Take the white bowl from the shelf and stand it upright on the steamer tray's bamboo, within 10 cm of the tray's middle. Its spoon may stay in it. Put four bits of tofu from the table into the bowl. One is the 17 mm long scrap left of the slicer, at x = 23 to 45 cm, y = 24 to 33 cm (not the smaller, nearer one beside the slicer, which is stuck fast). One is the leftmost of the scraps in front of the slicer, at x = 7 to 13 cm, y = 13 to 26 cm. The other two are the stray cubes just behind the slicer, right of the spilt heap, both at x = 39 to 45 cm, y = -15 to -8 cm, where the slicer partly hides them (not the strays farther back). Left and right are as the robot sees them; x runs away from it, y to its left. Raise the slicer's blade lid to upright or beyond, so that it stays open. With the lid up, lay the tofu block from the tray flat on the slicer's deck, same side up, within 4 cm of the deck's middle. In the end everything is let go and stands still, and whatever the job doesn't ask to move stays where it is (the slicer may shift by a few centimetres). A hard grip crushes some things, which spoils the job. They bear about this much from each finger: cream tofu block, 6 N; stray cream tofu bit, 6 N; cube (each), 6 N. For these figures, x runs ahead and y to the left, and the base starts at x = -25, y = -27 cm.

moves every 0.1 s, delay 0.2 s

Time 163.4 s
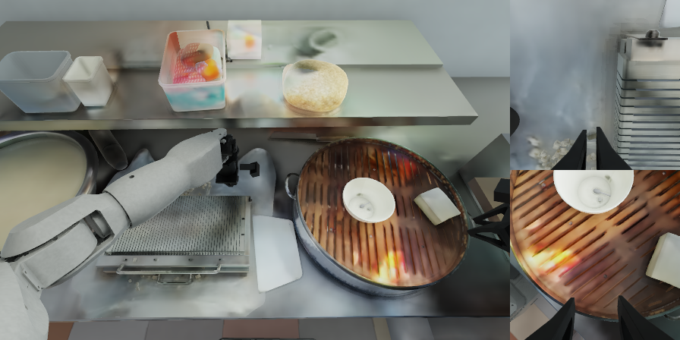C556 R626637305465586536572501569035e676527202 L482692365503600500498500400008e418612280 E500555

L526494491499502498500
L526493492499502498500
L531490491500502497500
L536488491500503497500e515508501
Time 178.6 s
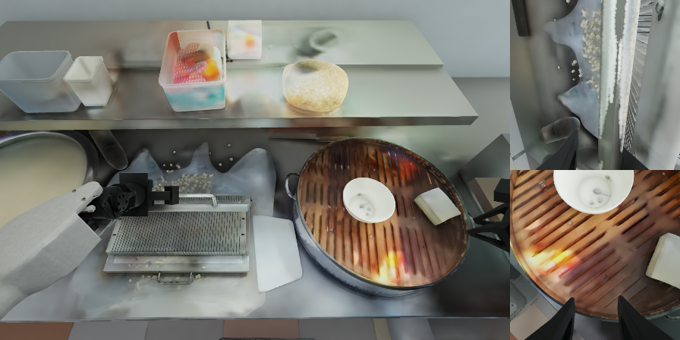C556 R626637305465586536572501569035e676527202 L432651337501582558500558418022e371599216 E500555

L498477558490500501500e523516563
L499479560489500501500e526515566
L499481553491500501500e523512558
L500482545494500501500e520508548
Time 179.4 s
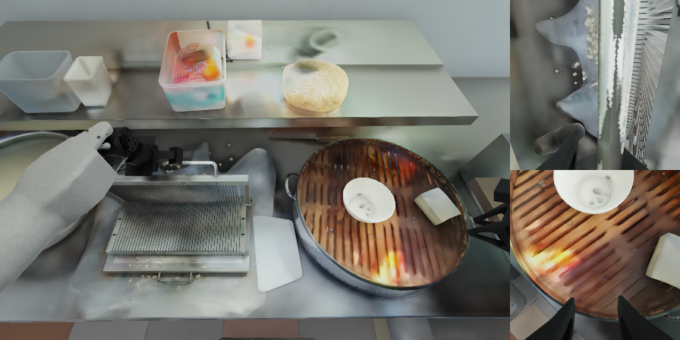C556 R626637305465586536572501569035e676527202 L431647359500592539499539408021e382606242 E500555

L501492533496500500500e519501534
L502494523497500500500
L502499515
L501502510498500500500
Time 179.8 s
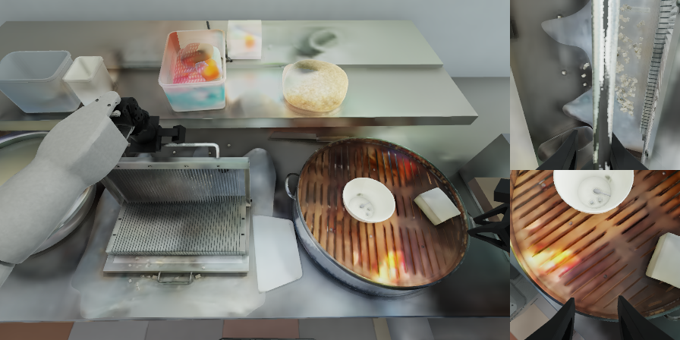C556 R626637305465586536572501569035e676527202 L431645371500594533499533406021e388607254 E500555

L501503506496500500500
L502504505496500500500
L502505504496500500500
L502504505497500500500
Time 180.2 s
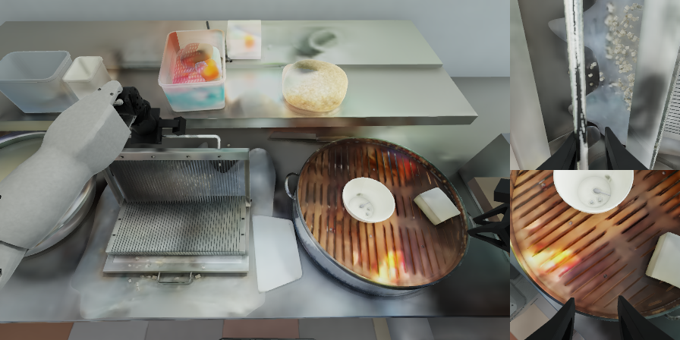C556 R626637305465586536572501569035e676527202 L430644376500595532500532405021e391607259 E500555

L502504503497500500500
L502503502
hold
hold
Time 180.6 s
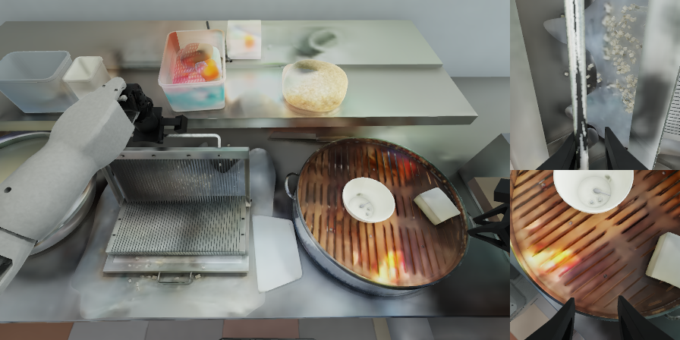C556 R626637305465586536572501569035e676527202 L431646378500596528500528404021e393607262 E500555

hold
L500486494
L499473487500499499500
L497473477501495497500
L494481469501492495500
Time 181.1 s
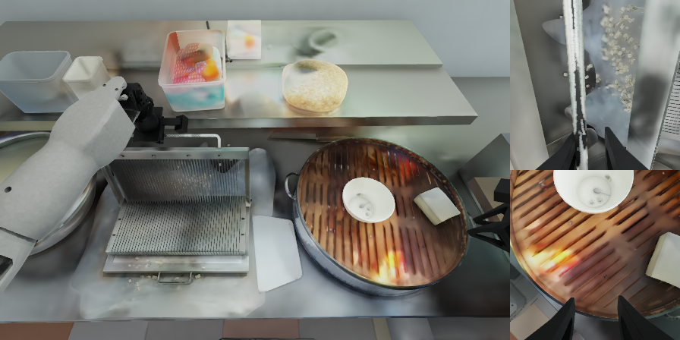C556 R626637305465586536572501569035e676527202 L432642376500596528500528404021e391606260 E500555

L490502463500490494500
L489517459499489493500e476497459
L490519466499491495500e481498465
L485520470499491496500
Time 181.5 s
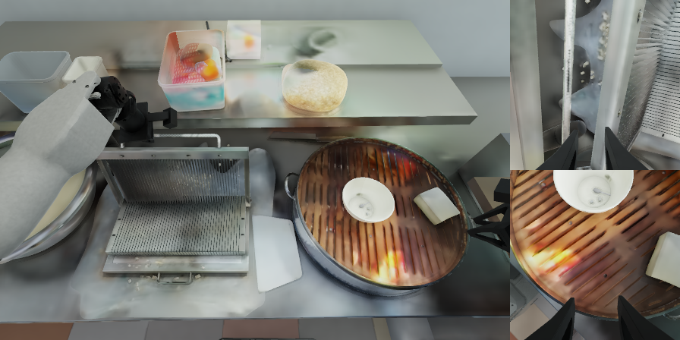C556 R626637305465586536572501569035e676527202 L429636365506595532516530406021e384604251 E500555

L481519475501489494500
L484521474500490493500
L480530472499489493500e496511460
L478533473500488493500e500515459
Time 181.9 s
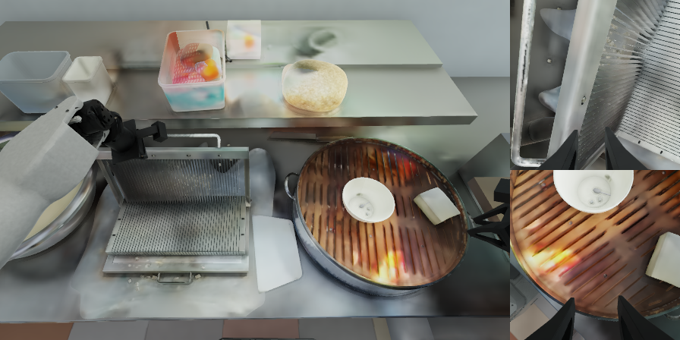C556 R626637305465586536572501569035e676527202 L423641357509594534530530409021e380606239 E500555

L477534474500488492500e503517459
L476536473500487491500e505519458
L474539472500486491500e508520456
L473540472500486491500e511521457
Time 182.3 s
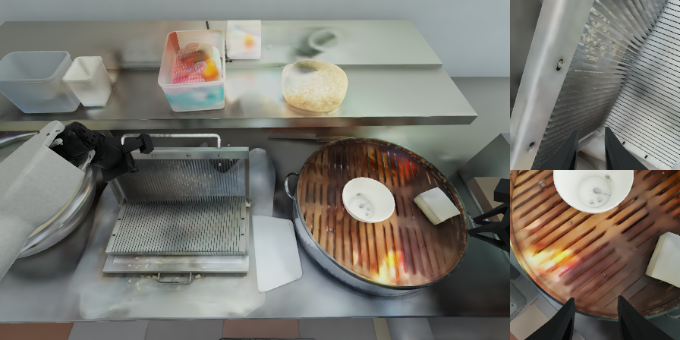C556 R626637305465586536572501569035e676527202 L417647351512592536541529413021e379609228 E500555

L473541471499486490500e513522457
L472542470499486490500e516522458
L474540471499487491500e517521462
L478539471499490493500e516517465
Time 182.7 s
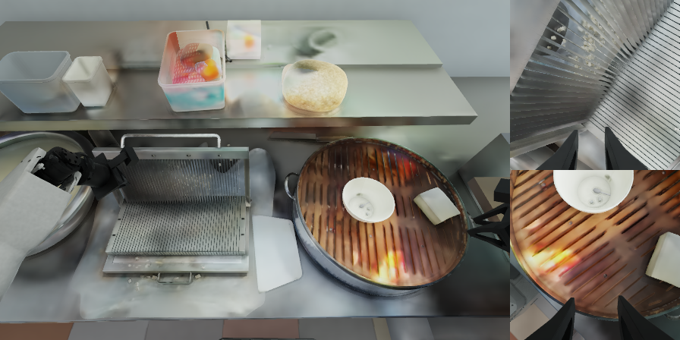C556 R626637305465586536572501569035e676527202 L407658344516590541559525423021e383616215 E500555

L482537473499493495500
L484532476499494496500
L484532476499495496500
L482530477500496498500
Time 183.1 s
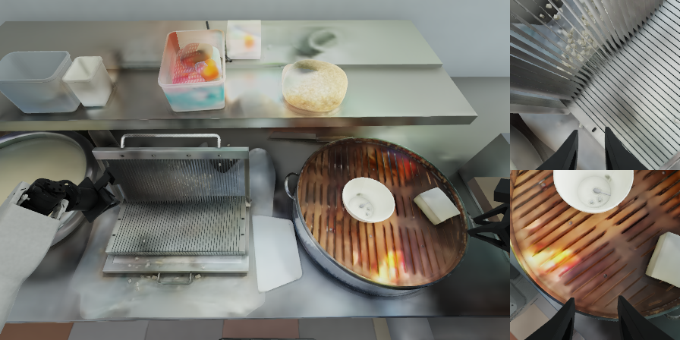C556 R626637305465586536572501569035e676527202 L398670335518588543569520430021e388621203 E500555

L483532475499497498500
L491522483
L490521483
L486522482
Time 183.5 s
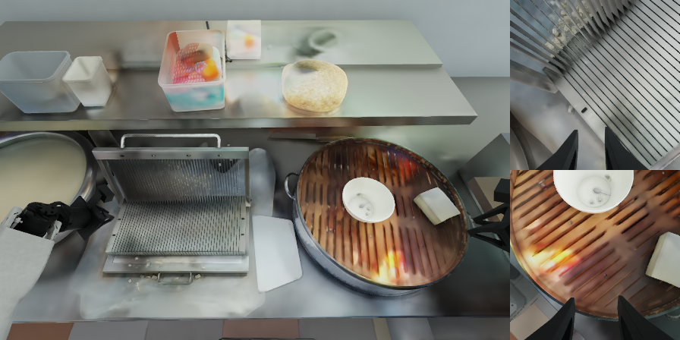C556 R626637305465586536572501569035e676527202 L392681327519588543572517433021e391623196 E500555

L482527478500498499500
L488523481
L491522482
L487523482
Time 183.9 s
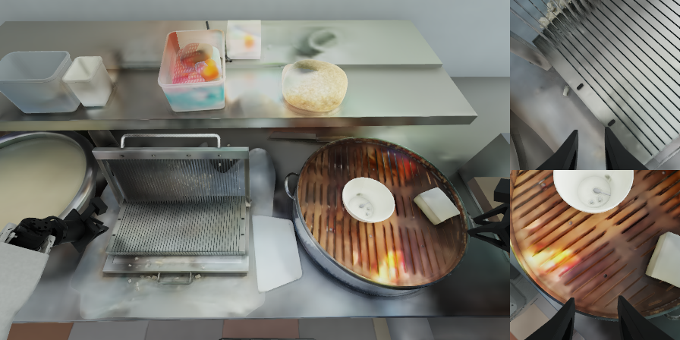C556 R626637305465586536572501569035e676527202 L386688322519588544574517435021e392624192 E500555

L483527479500498500500
L483530483
L487531490499498499500
L491524507
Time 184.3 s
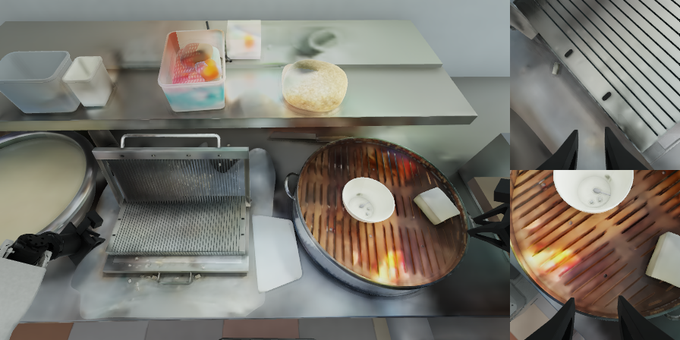C556 R626637305465586536572501569035e676527202 L381697316519587545574517435021e394625190 E500555

L495515522
L499506532
L499501532
L499501528
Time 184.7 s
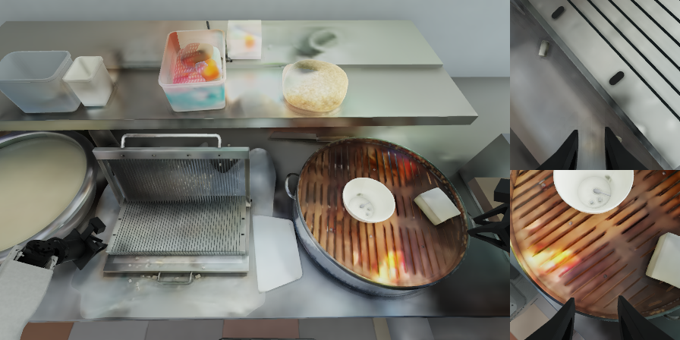C556 R626637305465586536572501569035e676527202 L379705319520588544575515435021e396627194 E500555

L499501516
L500502512
L500503511
L500504511
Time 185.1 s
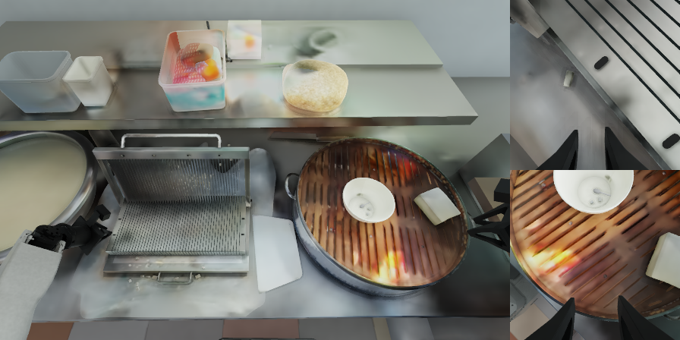C556 R626637305465586536572501569035e676527202 L379705328519587545575517436021e396629203 E500555

L501501511
L500501509
L500502508
L500502508
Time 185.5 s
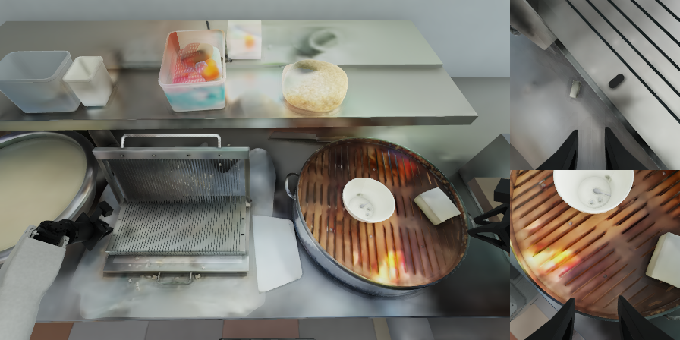C556 R626637305465586536572501569035e676527202 L379706332519587545575517436021e397630207 E500555

L500501508
L500500506
L500500503
hold
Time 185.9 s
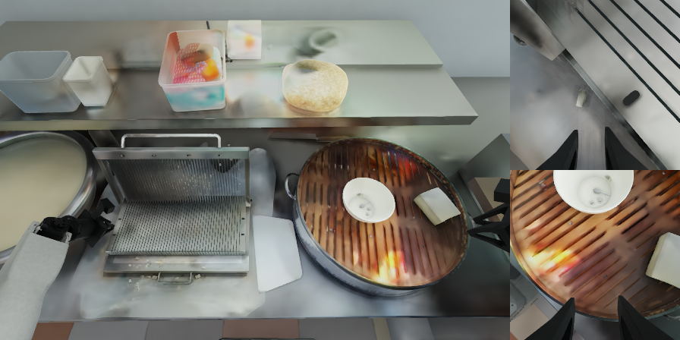C556 R626637305465586536572501569035e676527202 L379707335519587545575517436021e398630209 E500555

L500502499
hold
hold
hold
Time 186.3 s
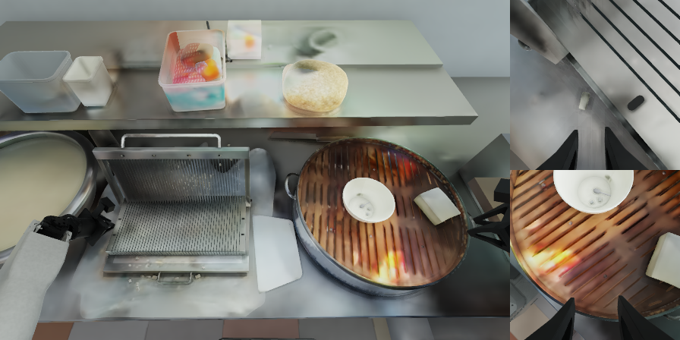C556 R626637305465586536572501569035e676527202 L379707335519587545575517436021e398631210 E500555

hold
L501503504500499499500
L502504507500498499500
L503503508500498500500
L502501508
L500501508
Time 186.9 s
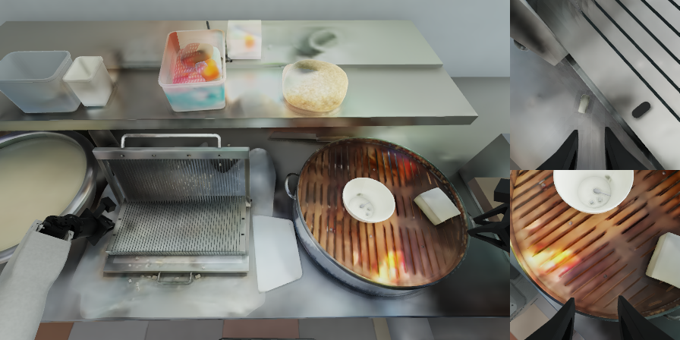C556 R626637305465586536572501569035e676527202 L380708337519587545576516437021e399631212 E500555

L499501509
L499501509
L500500507500499500500
L499500503
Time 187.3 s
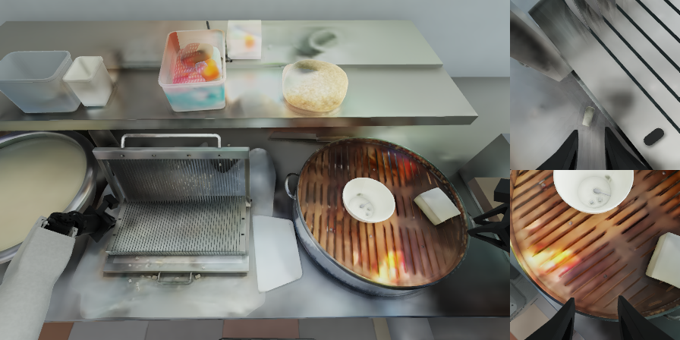C556 R626637305465586536572501569035e676527202 L380709339519587545576516437021e400632214 E500555

hold
hold
hold
L499503502501500498500
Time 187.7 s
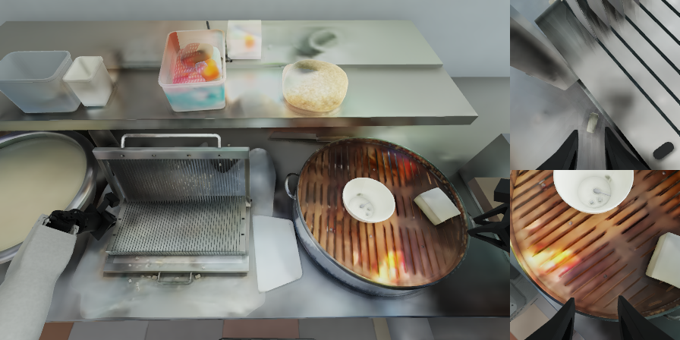C556 R626637305465586536572501569035e676527202 L380709340518587545576516438021e400632216 E500555

L500505504501501497500
L500506505501501497500
L502503505
L502503504
L502505502
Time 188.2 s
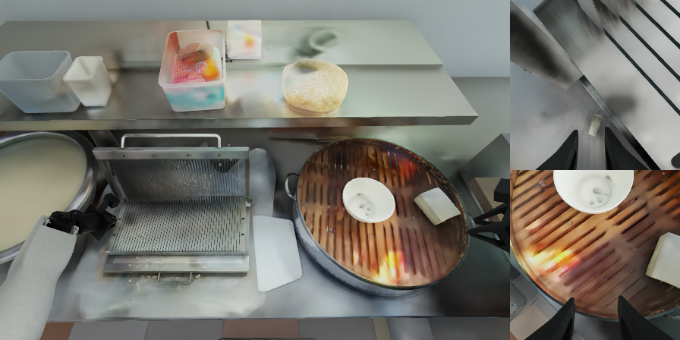C556 R626637305465586536572501569035e676527202 L380711341521587546576515437021e401632218 E500555

L501507501500501498500
L501505501
L502505500
L502504499
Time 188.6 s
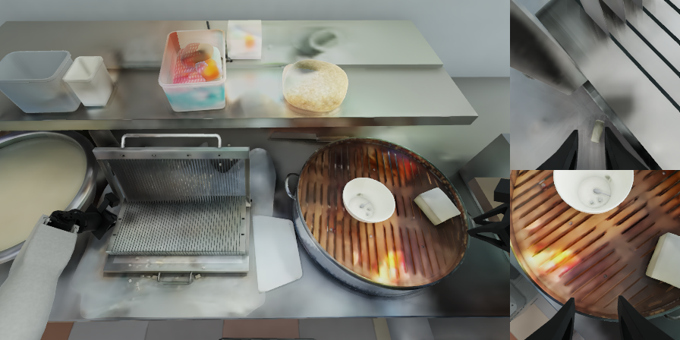C556 R626637305465586536572501569035e676527202 L380712343523586546576513437021e401632219 E500555

L502504498
L500503497
L501503497
L501503498
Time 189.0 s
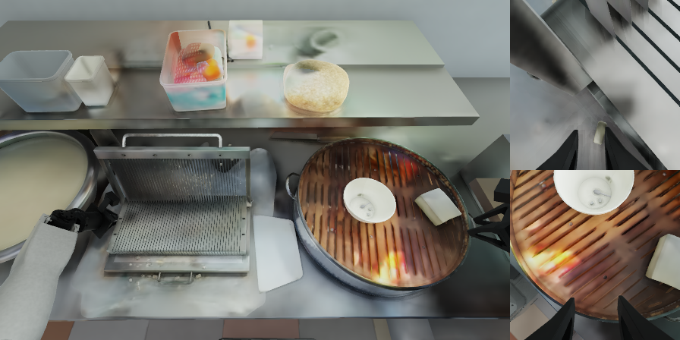C556 R626637305465586536572501569035e676527202 L380712343523585547576514437021e401632220 E500555

L501503498
L502503498
L501503498
L501503498
L502503498
L501503498
L501503498
L501503498
L502503498500500500486
L502503498500500500486
L500502498500500501495
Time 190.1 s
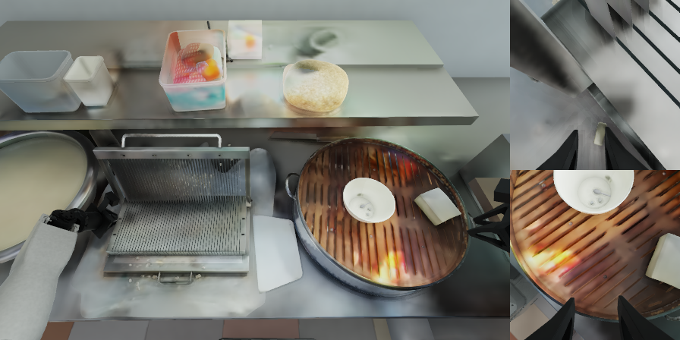C556 R626637305465586536572501569035e676527202 L380712343523585546576514437013e401632220 E500555

L500502498
L500502498
L500502498
L500497498
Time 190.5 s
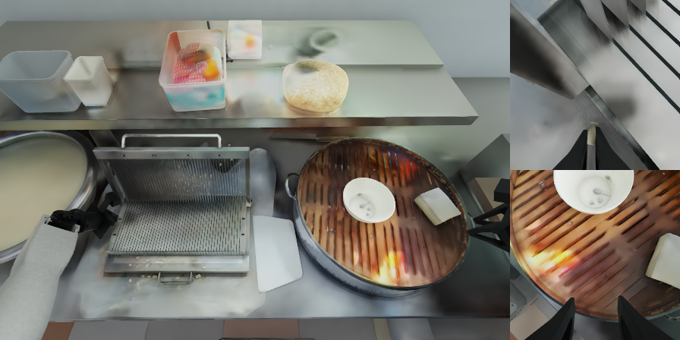C556 R626637305465586536572501569035e676527202 L380712343523585547576514437006e401633220 E500555

L500493497499499502500
L498489493499499503500
L496486491499500503500
L495487489
L494488491
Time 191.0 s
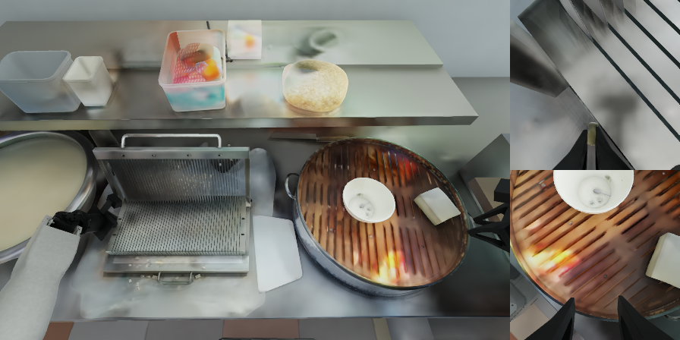C556 R626637305465586536572501569035e676527202 L381712340520587545576515437006e401632216 E500555

L495490493
L497492494
L498491496
L497491496
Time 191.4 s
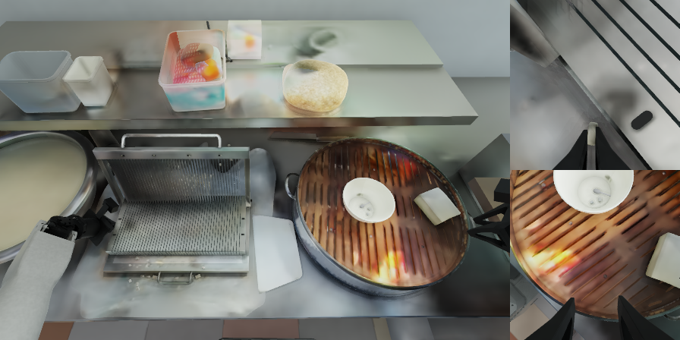C556 R626637305465586536572501569035e676527202 L380710335519588544576516437006e399632211 E500555

L496490496
L497491498
L497492501
L498492503
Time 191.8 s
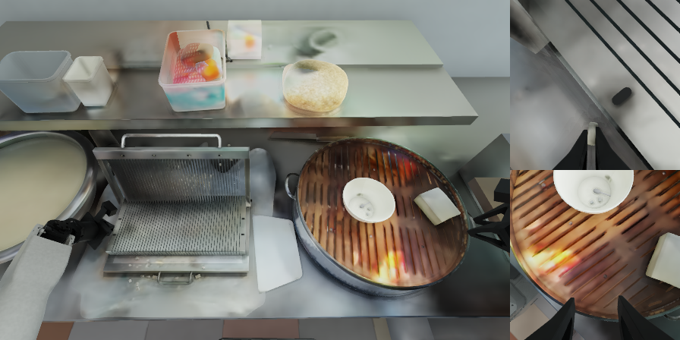C556 R626637305465586536572501569035e676527202 L380710332519588544576516437006e399631209 E500555

L498491505
L498491505
L498494503
L499496502
